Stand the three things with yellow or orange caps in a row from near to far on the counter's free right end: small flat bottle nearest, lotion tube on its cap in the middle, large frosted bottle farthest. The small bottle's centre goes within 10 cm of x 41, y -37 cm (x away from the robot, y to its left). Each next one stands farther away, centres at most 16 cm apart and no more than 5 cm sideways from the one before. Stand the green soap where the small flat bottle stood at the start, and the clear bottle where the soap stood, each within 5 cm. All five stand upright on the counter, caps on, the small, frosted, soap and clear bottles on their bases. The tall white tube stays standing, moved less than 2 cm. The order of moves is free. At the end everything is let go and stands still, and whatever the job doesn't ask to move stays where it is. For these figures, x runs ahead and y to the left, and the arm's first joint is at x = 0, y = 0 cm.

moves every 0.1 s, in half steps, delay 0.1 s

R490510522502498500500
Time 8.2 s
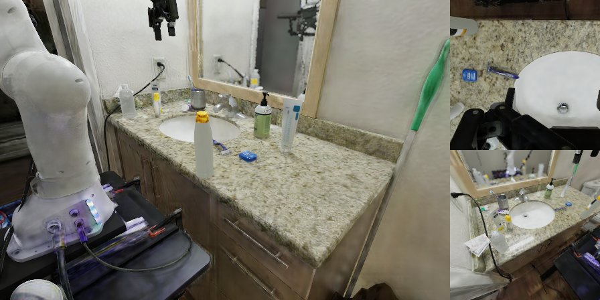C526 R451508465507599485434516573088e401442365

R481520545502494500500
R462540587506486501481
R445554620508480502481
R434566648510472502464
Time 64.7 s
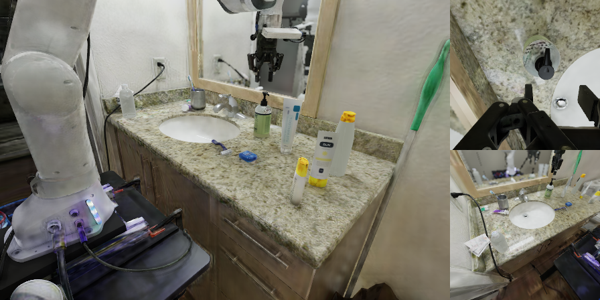C526 R539544482499600498405499468054e451462403

R511578490500488500500
R511588490502488499500
R507588489504490499500
R505574489504492499500
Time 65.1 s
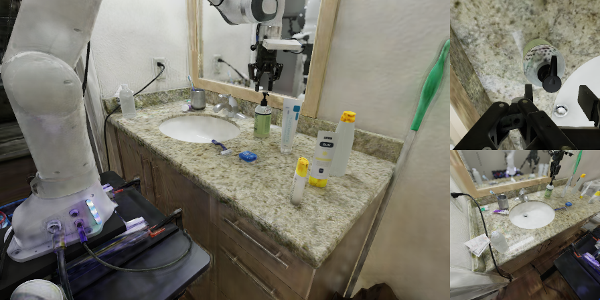C526 R540555482499600497406498466054e453464405

R500560490505494497500
R500542490505494497500
R500530492505494497500
R500516492505494497500
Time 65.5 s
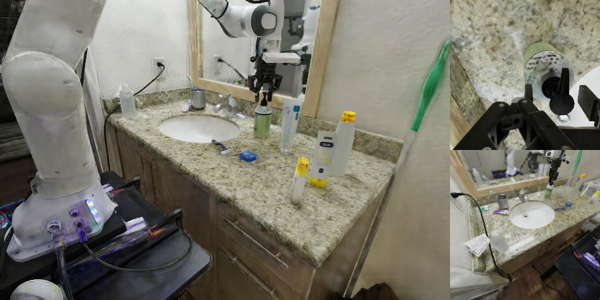C526 R540563481499600497406498466054e454465406

R500508492505494497500
R500506492504494499500
R500504492504494499500
R500504492504494499500
R500504492504494499500
R500506492504494499460
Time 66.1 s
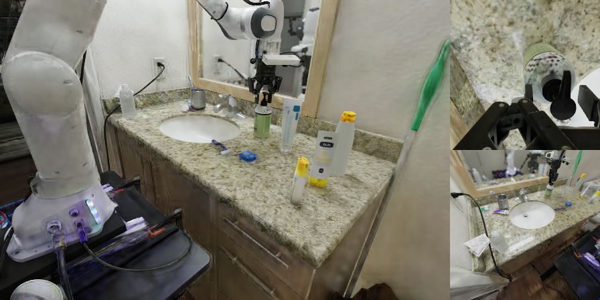C526 R540563481499600497406498465054e454465406

R500506494504494499460
R498502493504496499460
R495500497504498499460
R495498497502498499470
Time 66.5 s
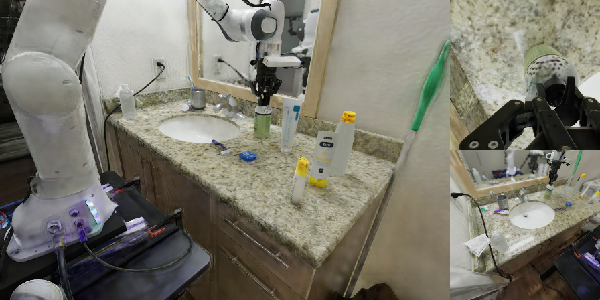C526 R541564481500600498407499464027e454465405

R493498496502498500473
R493498496502498500473
R493498496502498500473
R493498494
R493498494
R493498494
R493498496
R493498496
R493498496
R493498496
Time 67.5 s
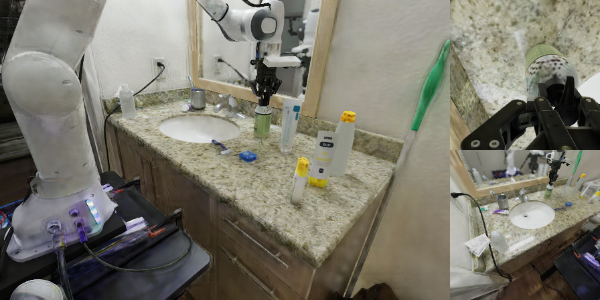C526 R541564481500600498407499463027e454465405

R493476496
R495452497
R485422502
R474394506
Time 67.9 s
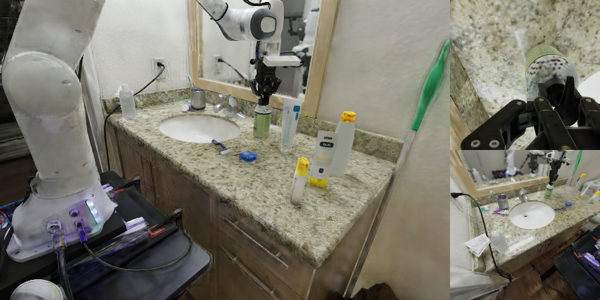C526 R540562481500600499407500463027e453463404

R433382522
R396382538
R359402551
R335426558498506500490
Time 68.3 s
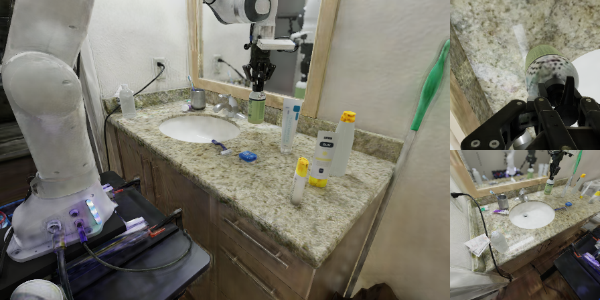C526 R529547486500600501408500460027e447458401

R322454559496506499490
R321472556496508499490
R329486556496508499490
R337492558497508497490
